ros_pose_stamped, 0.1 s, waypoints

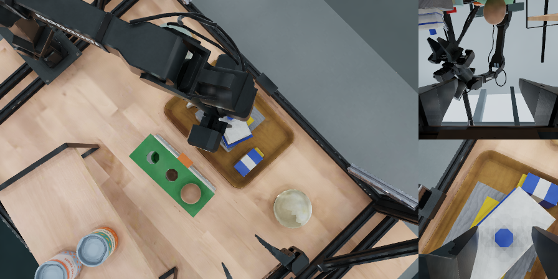R -211 4 163, -22 45 -86, 90 45 0, 45. L -31 219 195, -11 -99 -3, 99 -11 11, 80. Camera -113 39 732, -4 -5 -100, -73 69 0
right_pose: {position: {x: -0.2108, y: 0.0037, z: 0.1629}, orientation: {x: -0.508, y: -0.821, z: -0.138, w: 0.221}}
right_gripper: {position: 0.0450}
left_pose: {position: {x: -0.0307, y: 0.2186, z: 0.1946}, orientation: {x: 0.561, y: 0.449, z: -0.490, w: 0.493}}
left_gripper: {position: 0.0798}

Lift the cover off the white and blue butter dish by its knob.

right_pose: {position: {x: -0.2106, y: 0.0036, z: 0.1442}, orientation: {x: -0.510, y: -0.820, z: -0.137, w: 0.221}}
right_gripper: {position: 0.0439}
left_pose: {position: {x: -0.0307, y: 0.2186, z: 0.1941}, orientation: {x: 0.562, y: 0.449, z: -0.490, w: 0.492}}
